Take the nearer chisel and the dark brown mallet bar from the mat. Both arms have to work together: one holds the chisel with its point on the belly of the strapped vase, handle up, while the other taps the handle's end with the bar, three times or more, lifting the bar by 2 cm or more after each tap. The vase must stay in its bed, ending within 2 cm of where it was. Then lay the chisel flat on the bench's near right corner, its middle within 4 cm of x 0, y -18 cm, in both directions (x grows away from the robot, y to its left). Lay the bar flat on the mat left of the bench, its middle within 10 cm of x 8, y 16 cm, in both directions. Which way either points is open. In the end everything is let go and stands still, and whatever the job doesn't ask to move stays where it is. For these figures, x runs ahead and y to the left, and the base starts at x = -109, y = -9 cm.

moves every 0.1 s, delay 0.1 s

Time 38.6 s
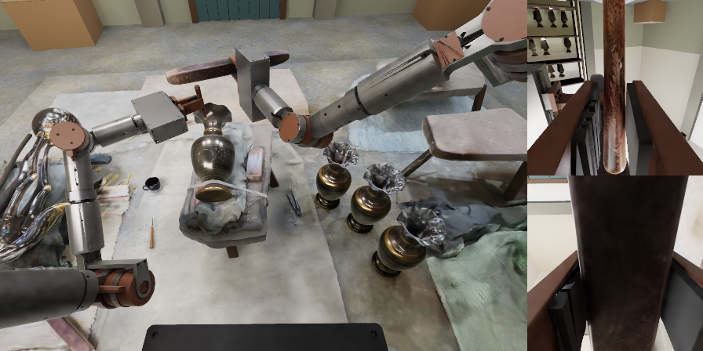C549 R481574409457501590500600498032e570524325 L458593397582500558442500582012e414634291 E500548

R502505501 L501506499499501502490
R501504500 L500504500
R501503500 L500502500
R501503500 L500503500e482505499
R501503500 L500503500e478505499
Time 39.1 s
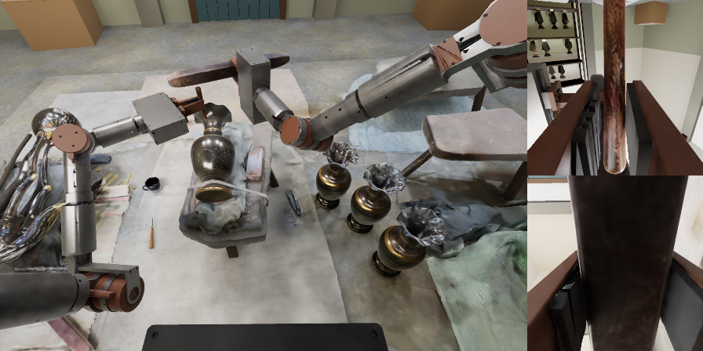C549 R482576409457502590500600498032e571526326 L459594397582501557443500582012e408636291 E500548

R500503500 L500506499
R500503500 L500504500
R500503500 L500503500
R500504500 L500503500e487503499
R500504500e504507504 L500503500e484503499
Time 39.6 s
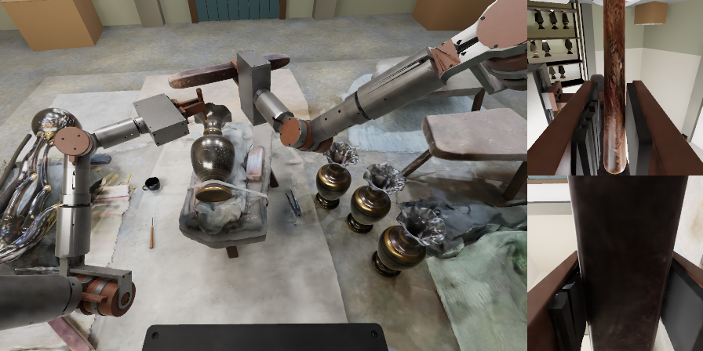C549 R482577409458502591500600498032e571527326 L459595397582501557443499582012e402637290 E500548

R501503500e504507504 L500505499
R501504501 L500504500
R500503500 L500503500
R500503500 L500503500
R500503500 L500503500e491502499
